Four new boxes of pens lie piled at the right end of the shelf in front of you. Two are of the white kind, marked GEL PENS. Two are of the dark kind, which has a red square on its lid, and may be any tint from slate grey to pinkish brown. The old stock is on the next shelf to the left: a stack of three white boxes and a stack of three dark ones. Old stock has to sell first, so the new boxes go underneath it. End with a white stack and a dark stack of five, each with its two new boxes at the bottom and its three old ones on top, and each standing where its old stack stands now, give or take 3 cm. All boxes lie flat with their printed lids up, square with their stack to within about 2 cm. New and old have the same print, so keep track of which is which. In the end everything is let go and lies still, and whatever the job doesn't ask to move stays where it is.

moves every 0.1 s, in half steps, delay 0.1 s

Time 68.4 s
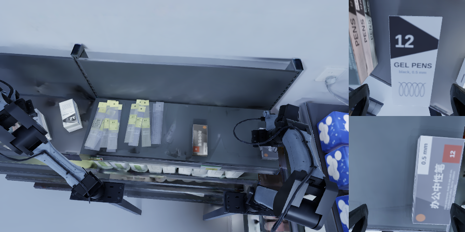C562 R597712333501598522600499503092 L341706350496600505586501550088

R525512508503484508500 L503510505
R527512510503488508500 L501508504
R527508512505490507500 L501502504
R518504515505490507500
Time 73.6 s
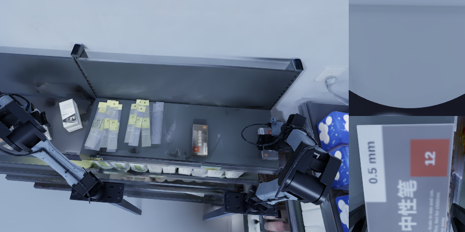C562 R608730335499597523600503495092 L342732351497600505587500550088

R499502506500500500460 L504506499500502498460
R499502504500502500460 L502502500500500500460
R500500502500502500466 L500502500500500500470
R502500502500502500475 L502506498498500498479
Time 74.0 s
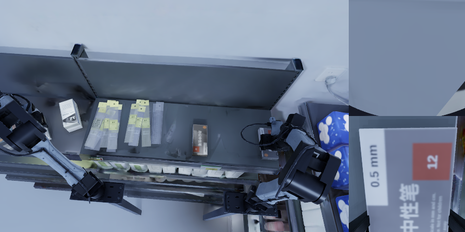C562 R608730335499597523600502495065 L342732351497600505587500549063

R500500502500502500475 L502506498498500498478
R500498502500502500475 L502506498498500498478
R502484502 L502486498
R500468502 L502466498
R500446502 L500436500
R503424505 L500404500
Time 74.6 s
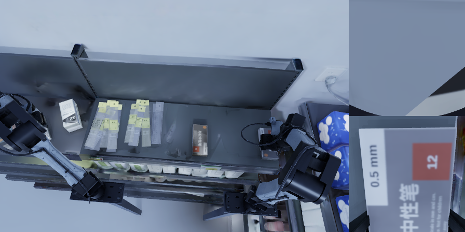C562 R608730335498598522600503494065 L342732351498600504587500549063

R505418507 L498392502
R505424509506498497490 L491390507507500507490
R502448502 L491408507507500509490
R500466500 L493420507509500509490
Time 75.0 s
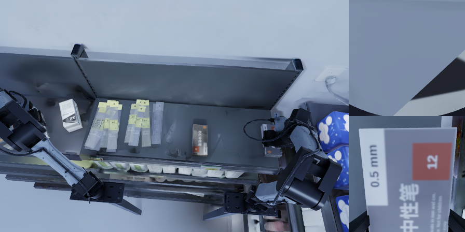C562 R608721336499597522600502494065 L344727350502600501587498549063

R500474500 L491424509509500511490
R503474506 L486426512511500512490
R505472509506498497490 L484426514512500514490
R507472511506498497490 L482426514512500514490
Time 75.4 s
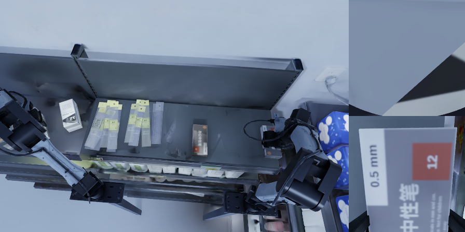C562 R607721334498598520600503494065 L344726349503600500587497549063

R507474511506498497490 L484432514512500514490
R505482509 L488444511511500512490
R502494502 L493464505507500507490
L498488502
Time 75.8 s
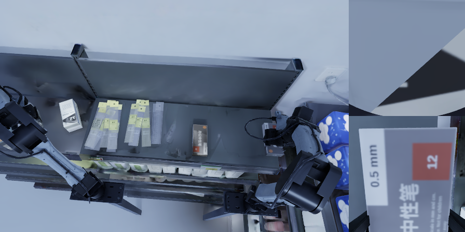C562 R608718336499597523600502494065 L342718351498600505587500549063

L500504500
L498510500
L498508500
L498508502
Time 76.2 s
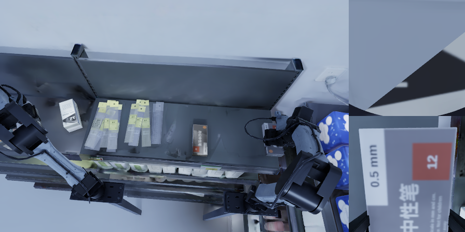C562 R608718335499597523600502495065 L343716351497600505587500549063

L498508500
L498508500
L498508500
L500508500
L500508500
L500508500
L500508498
L500506500
L500504500
hold
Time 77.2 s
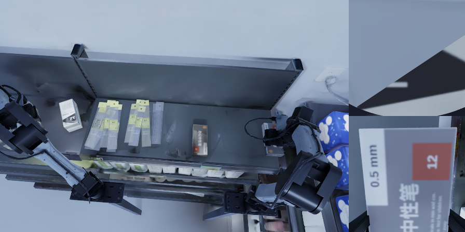C562 R608718335499597523600502495065 L343717351498600505587499549063

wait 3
R480498501 L515492508
R459498502 L530484514500502500490
R433494501 L549472523500504500490
R420494497 L565460529
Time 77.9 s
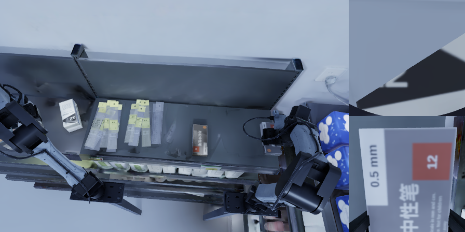C562 R604717337498597524600503497065 L344717352498600505588499548063

R417496490498508500490 L573450528502504502490
R421498487496512499490 L576438523502502502490
R421502485494514499490 L574434518501502504490
R424502483492516497490 L573438514502500502490
